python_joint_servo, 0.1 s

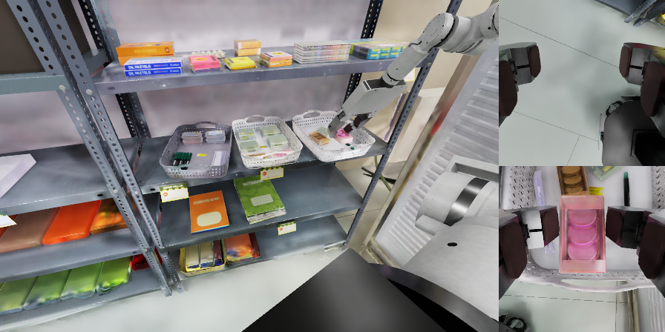R joints 78 48 58 83 -17 37 -23, 519 -780 98, 48 -14 -87, -31 -95 -2, 57. L joints 30 52 98 107 -58 -138 150, 451 435 -68, 28 -2 -96, 1 -100 3, 102. Torso joints 169. Base. Head -33 38. Camera 46 -33 545, 67 -42 -61, -54 -84 -1
right.servo_j([1.369, 0.845, 1.020, 1.443, -0.298, 0.651, -0.402])
right.gripper.move(0.057)
left.servo_j([0.530, 0.902, 1.709, 1.866, -1.012, -2.413, 2.616])
left.gripper.move(0.102)
torso.move(0.169)
base.move(0.000, 0.000, 0.000)
head.move(-0.574, 0.664)

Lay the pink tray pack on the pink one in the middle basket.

right.servo_j([1.370, 0.850, 1.021, 1.435, -0.295, 0.662, -0.402])
right.gripper.move(0.055)
base.move(0.000, 0.000, 0.001)
head.move(-0.572, 0.665)
